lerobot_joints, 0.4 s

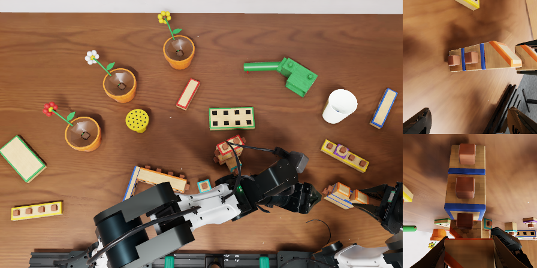R joints -63 92 49 -74 -35 45, 154 -346 96, 36 59 -72, -87 48 -4, 31. L joints -66 111 56 19 18 -55, 164 -223 87, 5 -83 -56, -37 -53 76, 58. Camera 24 31 901, 34 0 -94, 0 -100 0
{"right_j1.pos": -62.8, "right_j2.pos": 92.1, "right_j3.pos": 49.1, "right_j4.pos": -74.1, "right_j5.pos": -35.3, "right_j6.pos": 45.2, "right_grip.pos": 34, "left_j1.pos": -65.7, "left_j2.pos": 111.3, "left_j3.pos": 56.2, "left_j4.pos": 19.2, "left_j5.pos": 18.0, "left_j6.pos": -54.8, "left_grip.pos": 64}

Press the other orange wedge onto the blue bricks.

{"right_j1.pos": -61.6, "right_j2.pos": 93.4, "right_j3.pos": 48.1, "right_j4.pos": -71.5, "right_j5.pos": -36.8, "right_j6.pos": 45.2, "right_grip.pos": 0, "left_j1.pos": -65.7, "left_j2.pos": 111.3, "left_j3.pos": 56.2, "left_j4.pos": 19.2, "left_j5.pos": 18.0, "left_j6.pos": -54.8, "left_grip.pos": 65}
